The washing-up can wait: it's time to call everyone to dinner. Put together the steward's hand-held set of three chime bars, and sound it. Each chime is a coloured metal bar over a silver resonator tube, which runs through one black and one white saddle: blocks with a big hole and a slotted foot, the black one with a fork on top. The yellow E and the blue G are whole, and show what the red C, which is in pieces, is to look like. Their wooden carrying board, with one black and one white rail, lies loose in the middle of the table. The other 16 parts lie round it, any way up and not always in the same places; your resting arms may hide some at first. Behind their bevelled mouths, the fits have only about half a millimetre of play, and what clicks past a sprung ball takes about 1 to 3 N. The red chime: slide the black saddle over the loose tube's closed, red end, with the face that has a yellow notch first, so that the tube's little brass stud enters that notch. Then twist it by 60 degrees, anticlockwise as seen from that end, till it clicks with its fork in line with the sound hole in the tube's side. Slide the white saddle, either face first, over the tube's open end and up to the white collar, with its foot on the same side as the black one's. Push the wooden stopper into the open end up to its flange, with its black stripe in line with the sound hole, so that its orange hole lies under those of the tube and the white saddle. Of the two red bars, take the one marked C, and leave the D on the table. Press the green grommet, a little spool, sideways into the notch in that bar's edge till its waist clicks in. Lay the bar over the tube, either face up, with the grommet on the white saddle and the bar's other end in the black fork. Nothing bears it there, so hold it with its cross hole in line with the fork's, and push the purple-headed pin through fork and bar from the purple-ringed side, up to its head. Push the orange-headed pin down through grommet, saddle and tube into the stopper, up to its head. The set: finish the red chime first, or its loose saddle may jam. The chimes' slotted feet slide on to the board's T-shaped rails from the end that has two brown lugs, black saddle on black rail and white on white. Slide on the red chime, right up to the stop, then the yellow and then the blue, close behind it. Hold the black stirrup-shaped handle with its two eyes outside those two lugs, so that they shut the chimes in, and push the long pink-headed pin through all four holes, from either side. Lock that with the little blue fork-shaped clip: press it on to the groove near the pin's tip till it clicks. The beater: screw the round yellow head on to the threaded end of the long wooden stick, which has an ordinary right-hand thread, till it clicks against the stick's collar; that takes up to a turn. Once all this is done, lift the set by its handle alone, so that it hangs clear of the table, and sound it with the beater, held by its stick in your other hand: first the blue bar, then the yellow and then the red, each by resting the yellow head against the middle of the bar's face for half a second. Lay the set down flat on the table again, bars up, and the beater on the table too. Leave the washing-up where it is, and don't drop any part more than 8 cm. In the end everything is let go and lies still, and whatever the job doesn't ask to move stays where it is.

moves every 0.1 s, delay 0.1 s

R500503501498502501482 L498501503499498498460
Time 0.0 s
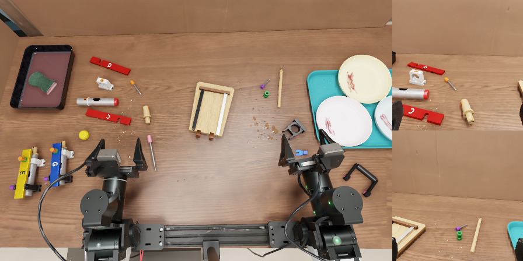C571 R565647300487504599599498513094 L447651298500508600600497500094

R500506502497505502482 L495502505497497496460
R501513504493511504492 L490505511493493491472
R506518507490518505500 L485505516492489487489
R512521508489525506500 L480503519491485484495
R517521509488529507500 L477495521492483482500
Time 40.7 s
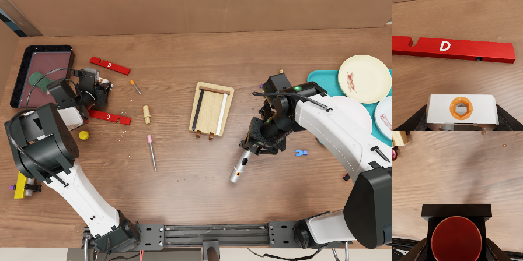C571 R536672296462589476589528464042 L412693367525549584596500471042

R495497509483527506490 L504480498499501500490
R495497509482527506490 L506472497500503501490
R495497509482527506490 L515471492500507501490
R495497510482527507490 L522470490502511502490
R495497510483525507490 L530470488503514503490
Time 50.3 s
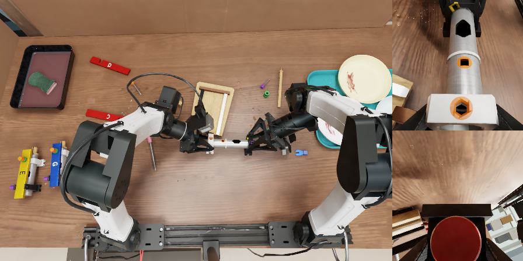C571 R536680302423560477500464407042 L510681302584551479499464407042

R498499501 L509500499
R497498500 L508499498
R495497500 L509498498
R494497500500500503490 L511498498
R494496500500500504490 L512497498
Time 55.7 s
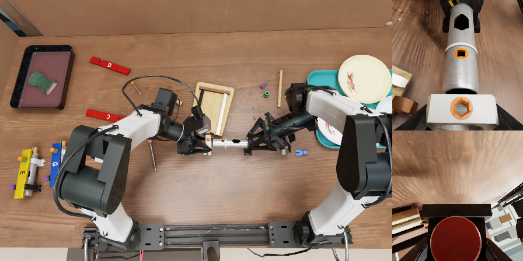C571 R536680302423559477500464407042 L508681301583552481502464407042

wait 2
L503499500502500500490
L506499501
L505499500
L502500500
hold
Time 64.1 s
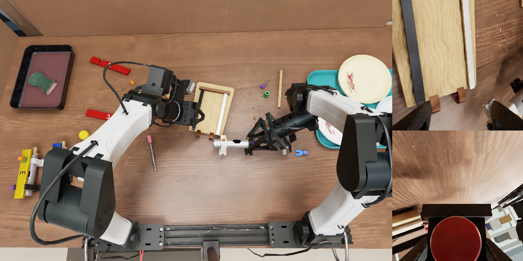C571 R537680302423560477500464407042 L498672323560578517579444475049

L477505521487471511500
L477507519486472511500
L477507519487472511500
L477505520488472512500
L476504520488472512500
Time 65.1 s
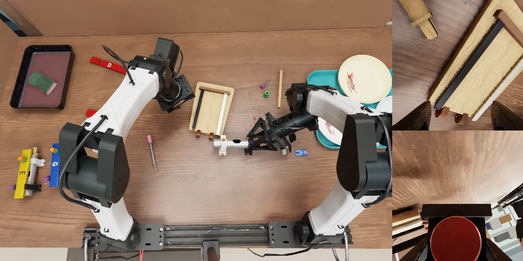C571 R537680302423559477500464407042 L488673335531594513584467544049

L473505520489472512500
L473506519489472512500
L476511516492477511500
L479515512495482509500
L481516507496486508500
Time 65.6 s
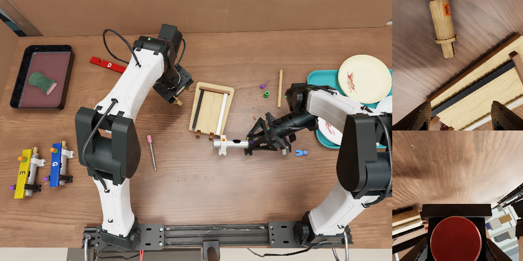C571 R536680302423559477500464407042 L484674342519598506570482569049

L482513505496489507500
L484512504498492507500
L486511504499494506500
L486512502499496506500
L487514502499497506500
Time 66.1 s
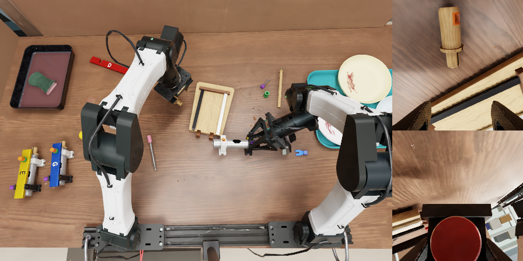C571 R536680302423559477500464407042 L483678343516599504565487575049

L488514502499497505500
L487513500498497505500
L487511499498497505500
L487510498498497505500
L487510498498497505500
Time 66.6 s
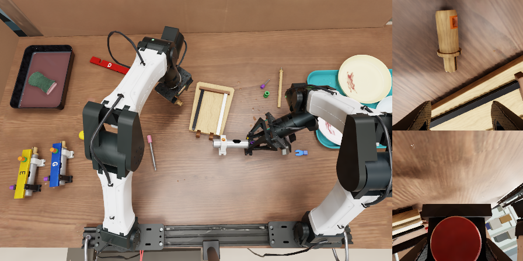C571 R536680302423559477500464407042 L484679344516599504564486575049

L487510498498497505500
L488509498498498505500
L490508498498498504500
L494506497499499503500
L497504497
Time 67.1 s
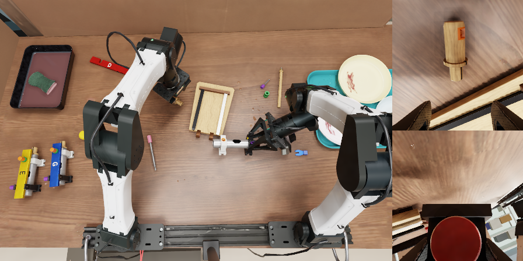C571 R536680302423559477500464407042 L481681344512599504563489577049

L499501498
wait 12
L502504500499500500500
L504508501499499501500
L505517502498498501500
L504524503497498502500
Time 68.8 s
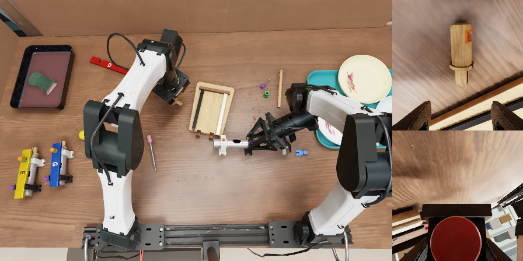C571 R536680302423559477500464407042 L480682344511599504562490577049

L503529502495498502500
L504526501496498502500
L505519503
L505514503
L504515500
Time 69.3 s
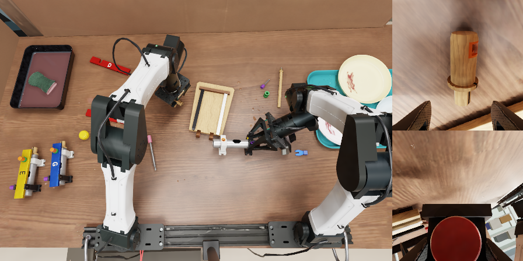C571 R536680302423559477500464407042 L480689345510600501560493580049

L504517497497501502500
L503519496496501502500
L504519497497501502500
L504515498
L504511498
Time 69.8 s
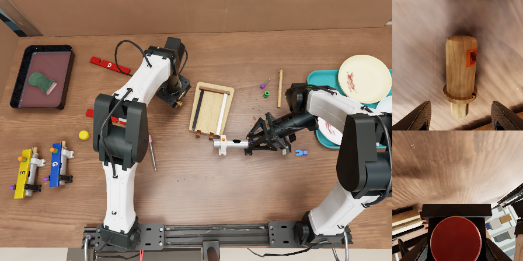C571 R536680302423559477500464407042 L481692345510600501560493580049

L503511496
L503511496
L503510496
L502509496
L501505498
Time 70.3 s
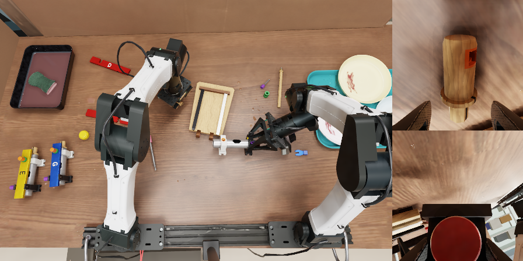C571 R536680302423559477500464407042 L481694345509600500560495579049

L500502500
hold
hold
hold
hold
L500499501500500499460
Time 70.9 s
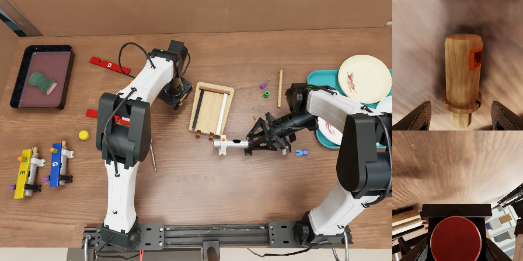C571 R536680302423559477500464407042 L481695344508600499561496579049

L500499501500500499460
L500499501500500499472
L500499501500500500485
L500499501500500500486
L500499501501500499486
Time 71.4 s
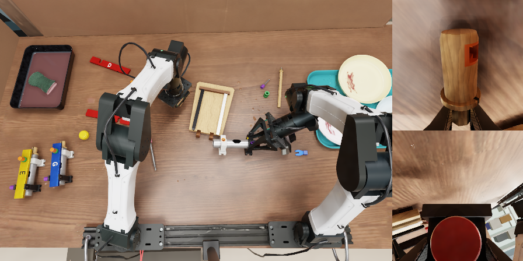C571 R536680302423559477500464407042 L481695344508600499561496579015

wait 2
R499498500503498501490 L500493499
R498496500505496502490 L500487498500500500490
R496493501511492505490 L501479494500503500490
R494489502516488508490 L502471493501505499490
R493487503520485510490 L506468488503511498490
R492487503522484512490 L509465483505516497490
R492488503523483512490 L511467473505522496490
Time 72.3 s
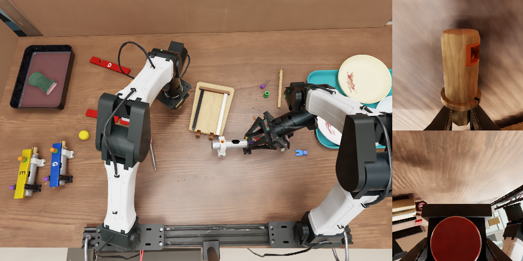C571 R535678303422557476512477404042 L481693341507600495564499577015

R492490503523483513490 L511473466504525497490
R492492504524483513490 L511479462503527497490
R492495503523483513490 L511481460502529497490
R491498502522483513490 L511480460502529496490
R491501502522482513490 L511480461503530496490
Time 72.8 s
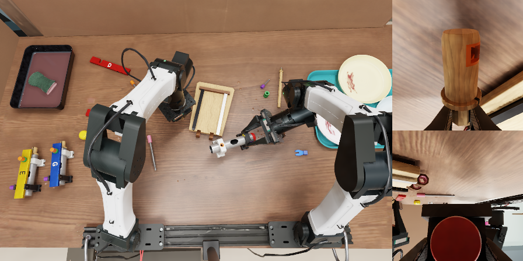C571 R532675304419553475533507406042 L484688326507599492583499556014

R492503502522482513490 L511480462504530496490
R492504502523483513490 L511481461503530496490
R492506502523483513490 L510482460503529496490
R492507502523483513490 L509483459502529496490
R492509503522483513490 L509484458502529495490
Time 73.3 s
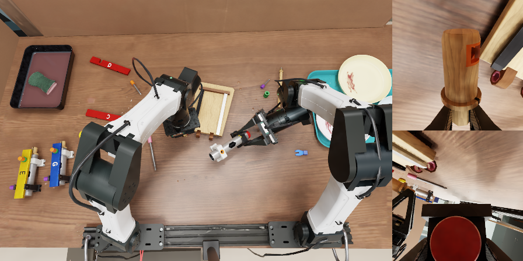C571 R529676305417549471549536420042 L487684309506599488597497524014

R493510502521484513490 L509484458502529495490
R494509501517487511490 L508485458501529496490
R495507500514490509490 L508486458501529496490
R497504500509493506490 L508487458501529496490
R498502500505496504490 L507487456500529496490
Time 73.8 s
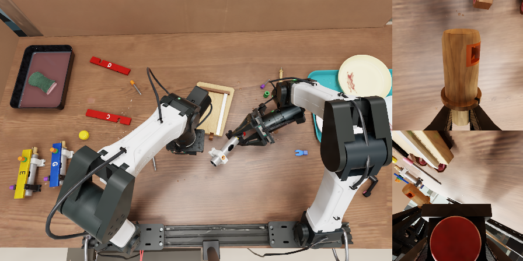C571 R527679305417545468555557439042 L491681294505599487599493489014

R499502500502498503490 L506487456500528496490
R499502500 L505487458500527496490
R499502500 L503490469500520497490
R499502499 L503491473500517497490
R499502499 L502492475500516497490
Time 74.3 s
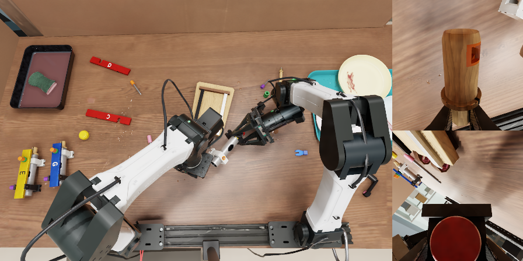C571 R527679306417545467555560442042 L494678280503599484590491458014

L501492474499515497490
L501492478500513497490
L502494482500512497490
L503494485499511498490
L504495487499510498490
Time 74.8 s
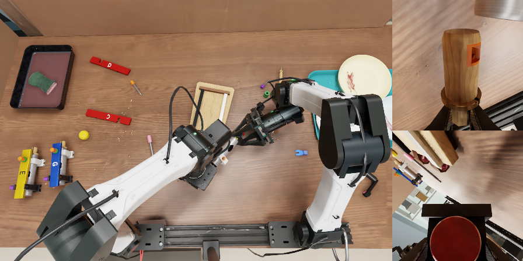C571 R527680305416544467555561442042 L496677273502599484583490445014

L503495489499508498490
L505495495500506497490
L506495499500505497490
L506495500500504498490
L506495500500503498490
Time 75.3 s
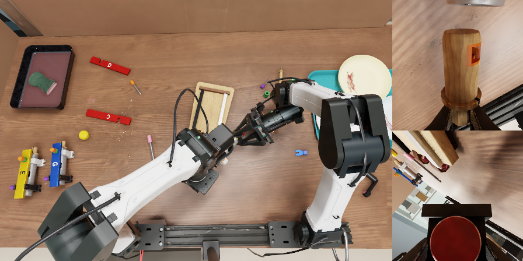C571 R527680305416544467555561442042 L497677271500599483579489440014

L506495500500503497490
L506493501501503497490
L506493501501503497490
L505493501501502497490
L504494500500502497490
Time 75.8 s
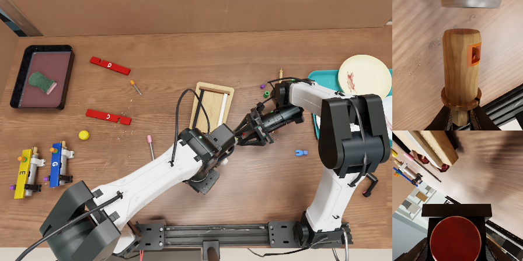C571 R527680305416544467555561442042 L498677271500598483578489439014

L503496500
L502496500
L501497500
hold
hold
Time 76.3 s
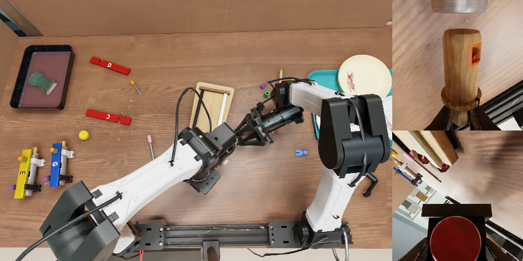C571 R527680305416544467555561442042 L499676271502598482577487437014

hold
hold
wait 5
L501501503501499501490
L502501506
L503501508501499502490
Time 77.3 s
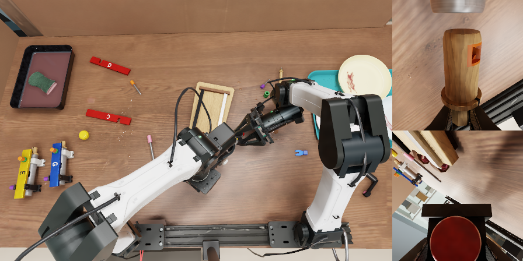C571 R527680305416544467555561442042 L499675271503598483577487437014

L502502507500499503490
L500505505499499504490
L498507503499499504490
L497507502499499504490
L497507502500499503490
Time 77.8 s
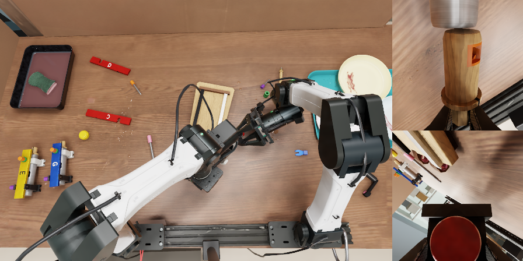C571 R527680305416544467555561442042 L500674273503599483577487437014

L497507503500499503490
L498506502500499503490
L498505501
L500503503
L501501504
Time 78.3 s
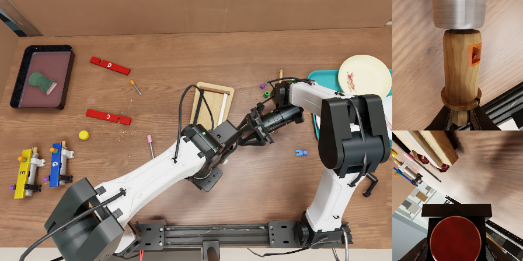C571 R527680305416544467555561442042 L500676273501598482577488437014

L503501505
L505500507
L507500507
L507500508
L506500507
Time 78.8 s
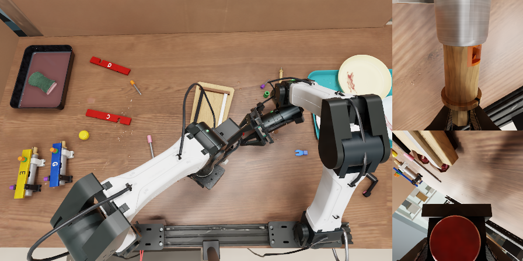C571 R527680305416544467555561442042 L501676274500598482577489437014

L506500507
L506500508
L506500508
L505500508
L505500508
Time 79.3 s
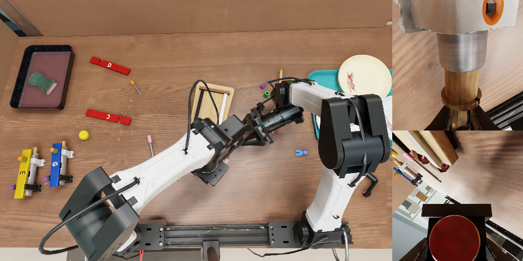C571 R527680305416544467555561442042 L504677277500598483577489437014

L505500508
L506500509
L506500510
L506500510
L508500511
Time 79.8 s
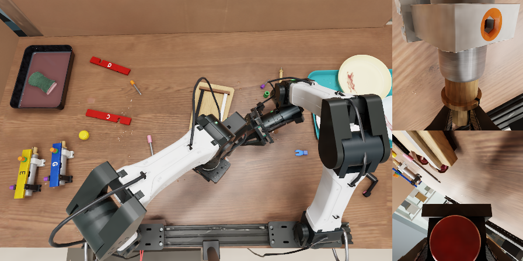C571 R527680305417544467555560443042 L504677278498598481577489438014

L510501513501500497490
R499498499 L500500500500500500490
R497498498 L500500500
R497497498
R497498498
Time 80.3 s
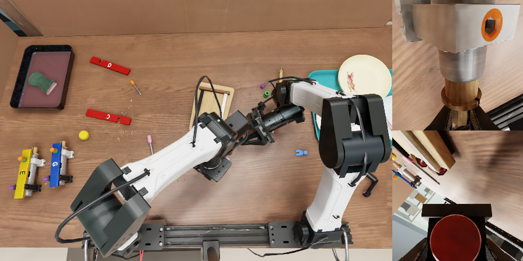C571 R527680306417545467555560442042 L505677278497598480577490438014

R497498498 L502500502500500498490
R497498498 L504500503499499497490
R497498498 L506501505499499497490
R497498498 L507501508
R497498498 L509502510
R498498498 L510503512
R498498498 L510503513
R497498498 L511503515501500497490
R498498498 L513502517502500496490
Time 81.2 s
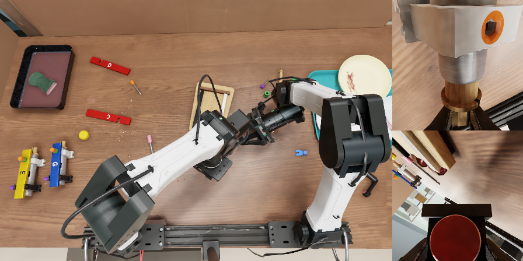C571 R527680306417545467555560442042 L505677278496597478578489438014

R498498498 L513502517503500496490
R497498498 L512502516503500495490
R496497497 L511501515503500495490
R496497497 L511501515503500495490
R496497497 L511501515504500495490
R496497497 L511501516504500495490
R496497497 L511501515504500495490
R496497497 L511501515504500495490
R496497497 L510501513503500495490
R496497497 L508501510503499496490
R496497497 L506501508503499496490
R496497497 L504500506503499497490
R496497497 L503500503502499497490
R496497497 L503500503502499497490
R496497497 L505501505502499497490
R496497497 L506501508502499497490
R496497497 L508502510502499497490
R496497497 L510502512502499497490
R496497497 L510502512502499497490
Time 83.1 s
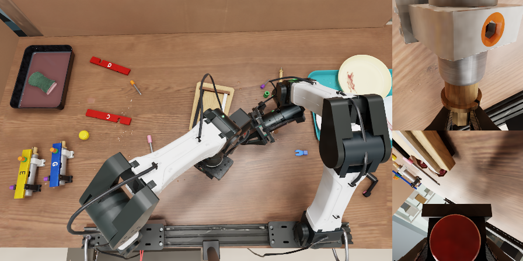C571 R528680306417545468555560443042 L506677278495597476578489439014

R496497497 L511502514503499497490
R496497497 L513503517503499497490
R496497497 L513503516503499497490
R496497497 L514504518503499496490
R496496497 L515504519504499495490
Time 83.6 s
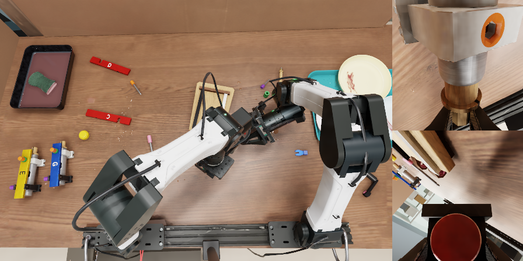C571 R528681307417546468556560443042 L506677279493597475578489439014

R495496496 L515504518504499495490
R495496496 L513503518504499496490
R494495496 L513503518505499496490
R494495496498499503490 L513503518505499495490
R494495496498499503490 L512503518505499495490
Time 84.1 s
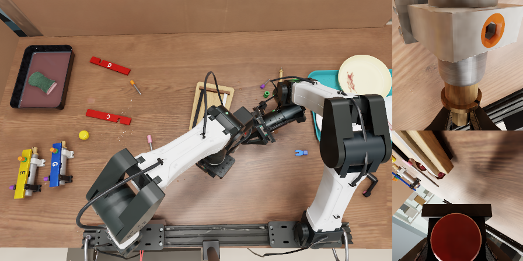C571 R528681307417546468556560443042 L506677279493596474578489439014

R494495496 L512503517505499495490
R494495496 L512503518505499495490
R494495496 L512503517505499495490
R494495496 L504501506503500498490
R494495496 L498499496501500499490
R494495496 L497499495500500500490
R494495496 L494499491
R495496497 L492499487
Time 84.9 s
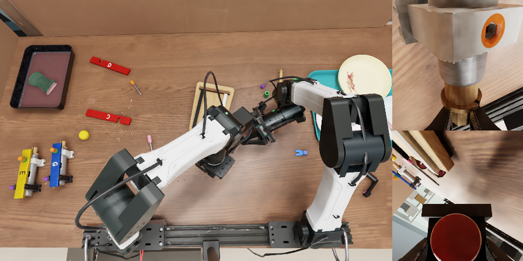C571 R528681306417545467556560443042 L506677278493596473578489439014

R496497498 L489499484
R498498500 L489500483
R501500502 L491501485
R503501502 L490501484
R505502503 L490501483
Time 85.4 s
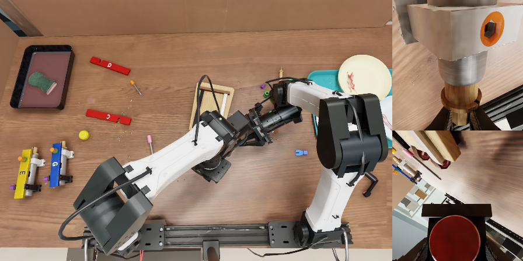C571 R525679305416543465555561443042 L503676276494597476579490439014

R505502503 L489500482
R504502502 L490501482
R503502502 L490501482
R503502502 L490500482
R503502502 L491501485
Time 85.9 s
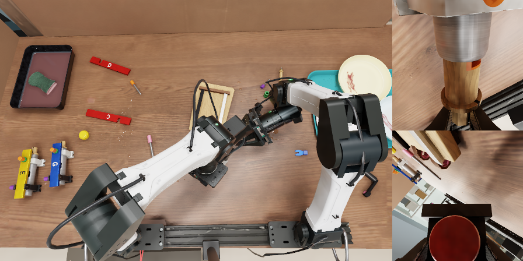C571 R525679305417543465555561443042 L501676273494597476578490439014

R503502501 L493501488
R502501501 L495501489
L495501490
L496501490
L496500491
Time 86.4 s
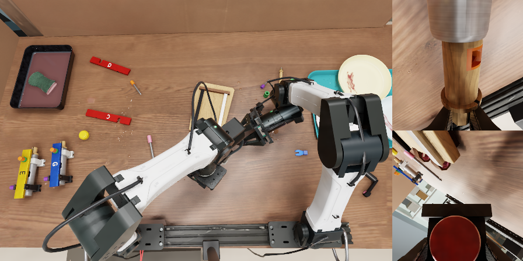C571 R526679305416543466554561442042 L500676272493597476578490439014

L498499493
L500499496
L500500497
hold
hold
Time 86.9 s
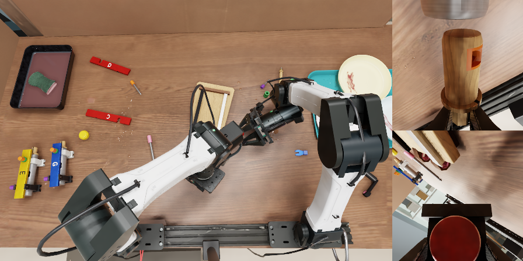C571 R526679305416543466554561442042 L499676270493596475579490439014

hold
hold
L501499503501500498490
L501499505502499497490
L500499505503499497490
L499500504502499497490
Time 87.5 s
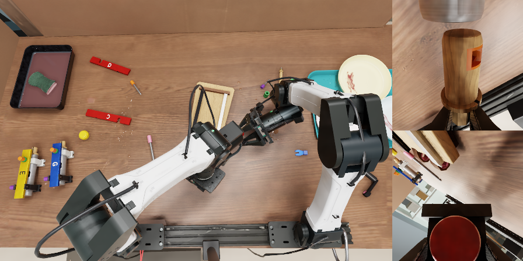C571 R526679305416543466555561442042 L500676270495597476578489439014

L498500503
L498500503
L498500503
L498500503
L498500503
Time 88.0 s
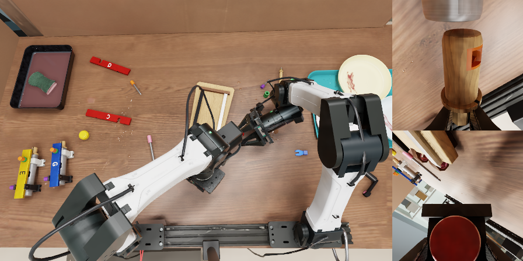C571 R526680305417543466555561442042 L500676270497597477578488439014

L499500502
hold
hold
hold
L501500504500501501490
L502500506
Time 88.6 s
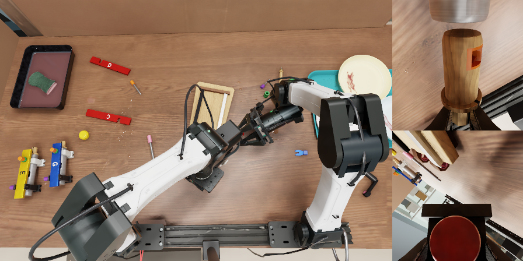C571 R526679305417543466555561443042 L500676271497597477579488440014

L502500506
L503501506
L504501506
L504500506
L503500505
L504501506
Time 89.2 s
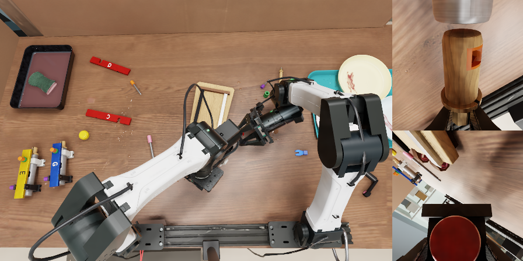C571 R526679305417543466555561443042 L499676271498597477579488439014

L503500505
L502500504
L501499502
L501500502
L502500503
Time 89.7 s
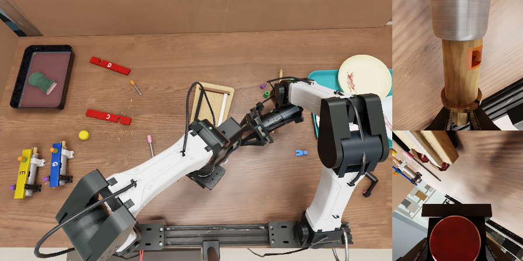C571 R526679305417543466555561443042 L501676273498597477578488439014

L503501504
L504501505
L504501506
L504501506
L504500506
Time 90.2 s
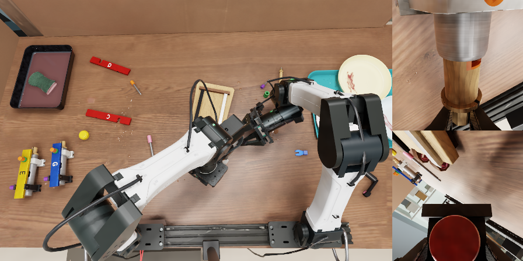C571 R526679305417543466555561443042 L502676275498597477579488439014

L504500505
L504501505
L503501505
L503501505
L504500506
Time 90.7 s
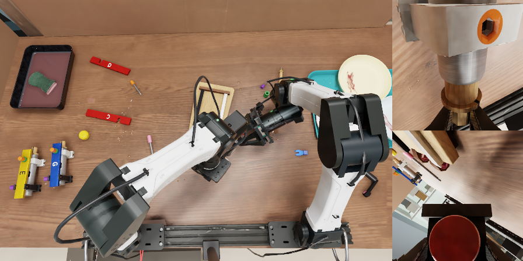C571 R526679305417543466555561443042 L505677277498597477579488439014

L504500505
L504501505
L504501505
L503501505
L504501505
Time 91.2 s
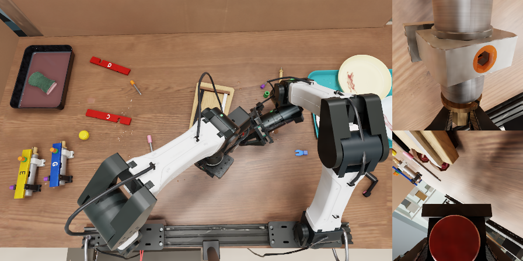C571 R526679305417543466555561443042 L507677280498597477579488439014

L504500505
L504500505
L503500504
L502501503
L501501502
